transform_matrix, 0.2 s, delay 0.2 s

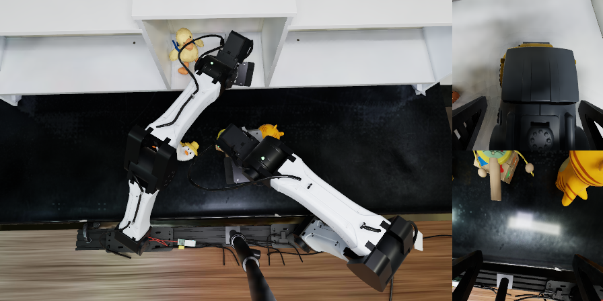R 183 -80 143, 12 0 -99, 8 -100 1, 91. L 504 -40 118, 56 -15 -81, -22 -97 2, 91. Camera 53 -1 870, 25 -2 -97, -3 -100 2
right matrix: 0.989 0.081 0.121 0.183 0.082 -0.997 -0.002 -0.080 0.120 0.012 -0.993 0.143; gripper: 0.091
left matrix: 0.797 -0.223 0.562 0.504 -0.169 -0.975 -0.147 -0.040 0.580 0.022 -0.814 0.118; gripper: 0.091

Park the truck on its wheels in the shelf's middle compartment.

right matrix: 0.989 0.081 0.120 0.182 0.082 -0.997 -0.001 -0.080 0.119 0.011 -0.993 0.143; gripper: 0.092
left matrix: 0.792 -0.198 0.577 0.460 -0.163 -0.980 -0.114 -0.025 0.588 -0.004 -0.809 0.162; gripper: 0.092
